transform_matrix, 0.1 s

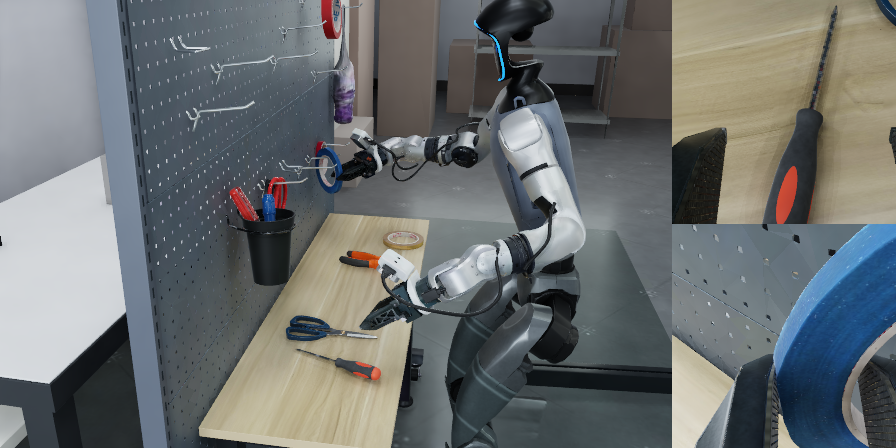R 407 -176 204, 71 65 -26, 68 -74 1, 24. L 227 329 109, 83 -3 -56, -11 -99 -11, 51. Camera 45 1294 664, 23 -90 -36, -97 -24 0
right matrix: 0.185 0.677 0.712 0.407 0.188 -0.736 0.650 -0.176 0.965 0.014 -0.264 0.204; gripper: 0.024
left matrix: 0.552 -0.107 0.827 0.227 -0.149 -0.988 -0.029 0.329 0.820 -0.107 -0.562 0.109; gripper: 0.051

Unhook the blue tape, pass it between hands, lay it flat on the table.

right matrix: 0.184 0.675 0.714 0.383 0.175 -0.737 0.652 -0.176 0.967 0.005 -0.254 0.222; gripper: 0.000
left matrix: 0.598 -0.198 0.777 0.235 -0.070 -0.978 -0.195 0.292 0.798 0.063 -0.599 0.117; gripper: 0.045
